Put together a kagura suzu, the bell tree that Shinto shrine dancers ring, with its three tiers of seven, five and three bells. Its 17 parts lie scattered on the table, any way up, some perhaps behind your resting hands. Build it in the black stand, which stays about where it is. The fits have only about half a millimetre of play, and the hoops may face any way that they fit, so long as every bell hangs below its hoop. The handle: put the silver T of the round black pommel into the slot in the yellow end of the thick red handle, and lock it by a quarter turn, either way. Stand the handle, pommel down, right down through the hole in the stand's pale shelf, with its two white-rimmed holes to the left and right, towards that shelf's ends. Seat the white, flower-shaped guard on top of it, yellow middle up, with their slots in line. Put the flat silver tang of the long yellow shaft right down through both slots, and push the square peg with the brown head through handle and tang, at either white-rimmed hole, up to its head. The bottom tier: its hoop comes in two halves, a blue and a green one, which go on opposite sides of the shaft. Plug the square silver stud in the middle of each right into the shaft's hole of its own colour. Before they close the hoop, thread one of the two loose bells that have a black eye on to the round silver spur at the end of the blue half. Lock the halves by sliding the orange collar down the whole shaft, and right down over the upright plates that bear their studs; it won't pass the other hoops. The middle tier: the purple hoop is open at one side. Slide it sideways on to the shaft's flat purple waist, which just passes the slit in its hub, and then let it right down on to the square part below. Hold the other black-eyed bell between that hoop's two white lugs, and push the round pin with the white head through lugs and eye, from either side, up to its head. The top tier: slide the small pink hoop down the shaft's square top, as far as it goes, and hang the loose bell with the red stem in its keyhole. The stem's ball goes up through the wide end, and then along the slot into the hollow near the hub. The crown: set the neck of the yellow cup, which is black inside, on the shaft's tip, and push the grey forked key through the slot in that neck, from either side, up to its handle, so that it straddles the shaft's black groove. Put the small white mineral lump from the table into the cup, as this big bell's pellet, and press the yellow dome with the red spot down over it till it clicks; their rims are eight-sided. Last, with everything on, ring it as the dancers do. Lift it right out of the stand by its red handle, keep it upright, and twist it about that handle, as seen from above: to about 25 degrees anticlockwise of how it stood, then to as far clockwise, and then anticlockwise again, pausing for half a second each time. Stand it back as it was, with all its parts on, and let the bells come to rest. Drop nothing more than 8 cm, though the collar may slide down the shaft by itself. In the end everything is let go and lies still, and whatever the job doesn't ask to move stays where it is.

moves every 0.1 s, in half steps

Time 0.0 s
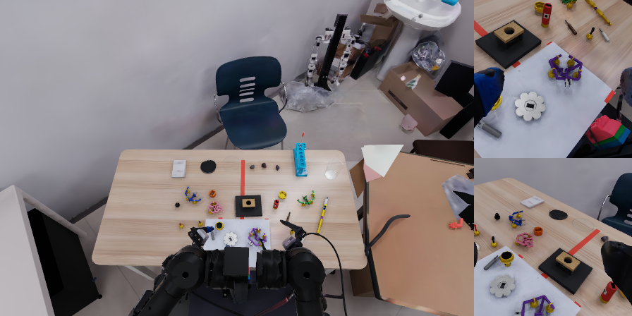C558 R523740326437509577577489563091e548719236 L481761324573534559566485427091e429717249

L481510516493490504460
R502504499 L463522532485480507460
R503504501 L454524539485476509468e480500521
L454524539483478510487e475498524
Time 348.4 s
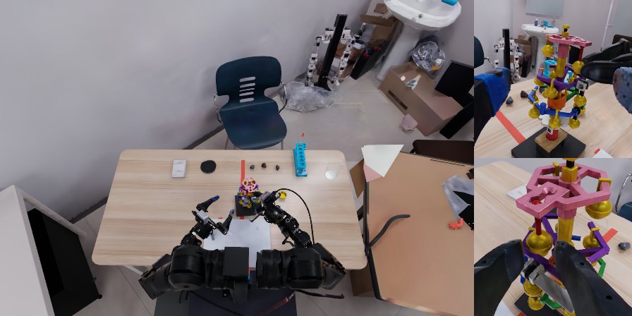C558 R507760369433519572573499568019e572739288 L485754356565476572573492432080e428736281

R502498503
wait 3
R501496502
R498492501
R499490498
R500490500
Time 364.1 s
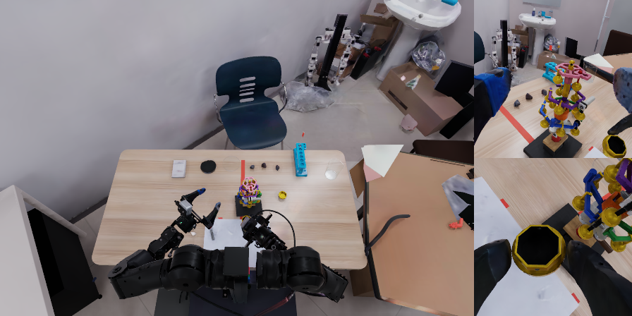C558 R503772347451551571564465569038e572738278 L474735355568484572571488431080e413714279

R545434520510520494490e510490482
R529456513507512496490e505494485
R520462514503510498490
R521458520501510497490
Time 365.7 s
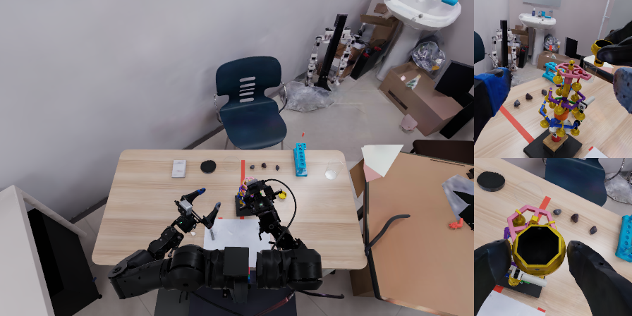C558 R511738368482548586592477532038e554746295 L474735355568484572571488431080e413714279

R498488515500508507490
R498490515498510508490
R495488519497514511490
R488480531495522519490
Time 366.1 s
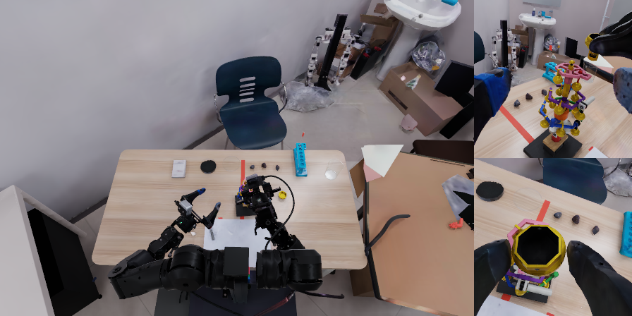C558 R510736371486548586595483525038e549746299 L474735355568484572571488431080e413714279

R482474541494528525490
R481474539496524524490
R485482530497518518490
R494494517496512509490e490490522
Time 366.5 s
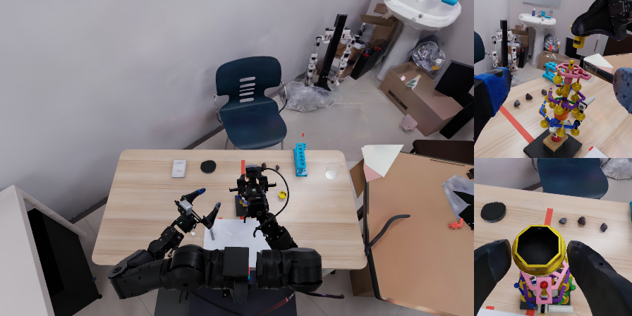C558 R507732378492549587599496512038e539745305 L474735355568484572571488431080e413714279

R498500508498504504490e504494514
R502502503
R502512499
R502528499
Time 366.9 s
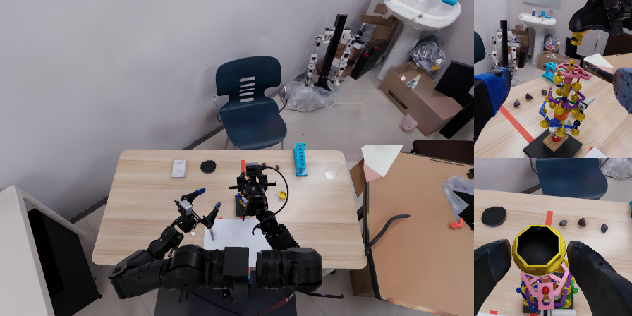C558 R507732379493548587600499509038e540745306 L474735355568484572571488431080e414716279

R502544499
R502540496 L518520515508496498500
R502522496 L535540528516492492500
R503506498 L528536527512492493500
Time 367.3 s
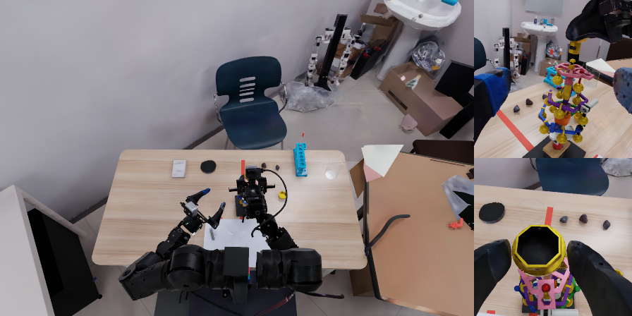C558 R507736379493549587600498509038e541746303 L479740358565479573572490432080e419725280

R504504500 L526534528513492495500
R503504501 L528532527516492495500
R502504499 L532536525512494493500
L515520517508496498500
